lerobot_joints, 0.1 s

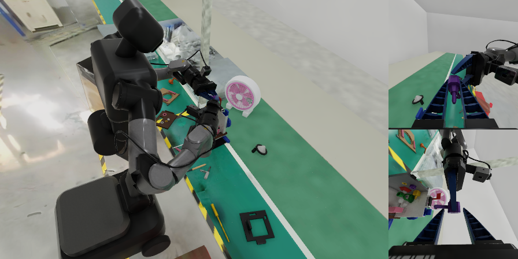R joints 20 -64 -2 -132 41 -21 -81, 353 -145 341, 62 77 -12, 15 3 99, 47. L joints -29 21 -24 -103 -78 -48 -34, 356 -128 340, 11 -99 1, -98 -11 15, 24. Camera -130 -892 1081, 31 62 -73, 90 -43 1
{"right_j1.pos": 19.9, "right_j2.pos": -64.3, "right_j3.pos": -1.6, "right_j4.pos": -132.1, "right_j5.pos": 41.3, "right_j6.pos": -21.2, "right_j7.pos": -80.6, "right_grip.pos": 46, "left_j1.pos": -28.8, "left_j2.pos": 21.5, "left_j3.pos": -24.4, "left_j4.pos": -103.0, "left_j5.pos": -78.1, "left_j6.pos": -48.0, "left_j7.pos": -34.1, "left_grip.pos": 23}

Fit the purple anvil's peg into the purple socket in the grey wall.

{"right_j1.pos": 15.0, "right_j2.pos": -65.6, "right_j3.pos": 2.9, "right_j4.pos": -131.5, "right_j5.pos": 42.3, "right_j6.pos": -18.6, "right_j7.pos": -79.3, "right_grip.pos": 3, "left_j1.pos": -28.8, "left_j2.pos": 21.5, "left_j3.pos": -24.4, "left_j4.pos": -103.0, "left_j5.pos": -78.0, "left_j6.pos": -48.0, "left_j7.pos": -34.1, "left_grip.pos": 0}
